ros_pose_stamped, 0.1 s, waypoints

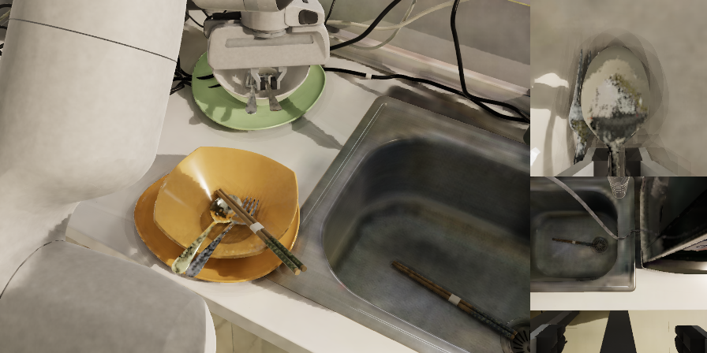R 330 -260 354, 5 1 -100, -2 -100 -1, 78. L 616 404 55, -18 -11 -98, 58 -81 -1, 10. Camera -117 7 733, 59 32 -74, 49 -87 1
right_pose: {position: {x: 0.3298, y: -0.2604, z: 0.3536}, orientation: {x: -1.000, y: 0.011, z: -0.027, w: 0.007}}
right_gripper: {position: 0.0780}
left_pose: {position: {x: 0.6163, y: 0.4039, z: 0.0546}, orientation: {x: 0.947, y: 0.304, z: -0.106, w: 0.026}}
left_gripper: {position: 0.0100}

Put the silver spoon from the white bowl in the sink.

left_pose: {position: {x: 0.6187, y: 0.3996, z: 0.0511}, orientation: {x: 0.943, y: 0.316, z: -0.098, w: 0.033}}
left_gripper: {position: 0.0008}
